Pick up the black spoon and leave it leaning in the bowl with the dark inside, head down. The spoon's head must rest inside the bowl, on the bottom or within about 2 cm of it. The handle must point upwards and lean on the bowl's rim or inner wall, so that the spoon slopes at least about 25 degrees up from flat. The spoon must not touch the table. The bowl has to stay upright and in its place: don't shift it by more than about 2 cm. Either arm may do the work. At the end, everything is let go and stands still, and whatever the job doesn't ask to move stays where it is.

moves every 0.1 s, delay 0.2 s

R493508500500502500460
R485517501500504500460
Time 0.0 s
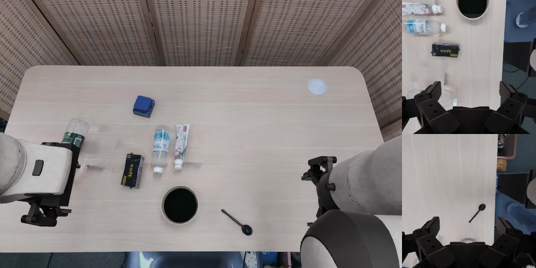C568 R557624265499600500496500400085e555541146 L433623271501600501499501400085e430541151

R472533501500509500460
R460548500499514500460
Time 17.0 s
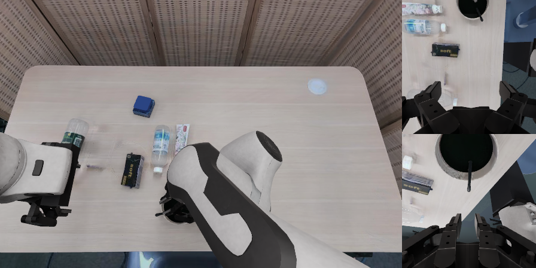C568 R478658265436573475536500407022e548534196 L433623271501600501499501400085e430541151

R499502502
R498502502
R498502502
R498502502
R498501502
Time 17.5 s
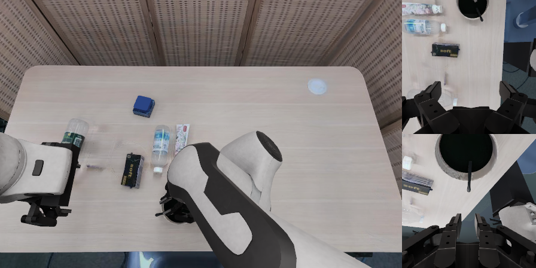C568 R478658265436573475536500407022e548534197 L433623271501600501499501400085e430541151

R498500503
R498499503
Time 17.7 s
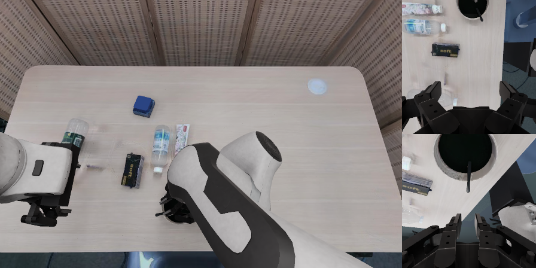C568 R478658265436573475536499407022e548534197 L433623271501600501499501400085e430541151

R498499503
R499499502
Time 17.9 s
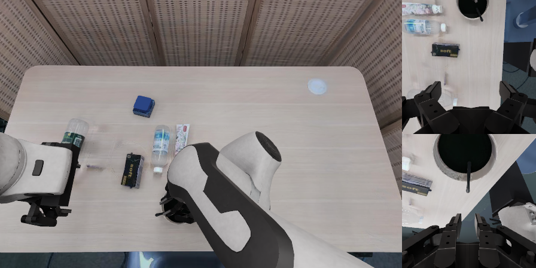C568 R478658265436573475536499407022e548534197 L433623271501600501499501400085e430541151

hold
hold
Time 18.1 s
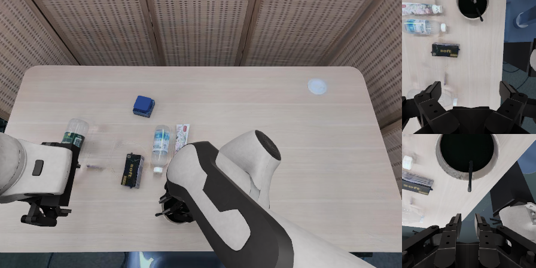C568 R477658265436573475536500407022e548534197 L433623271501600501499501400085e430541151

done
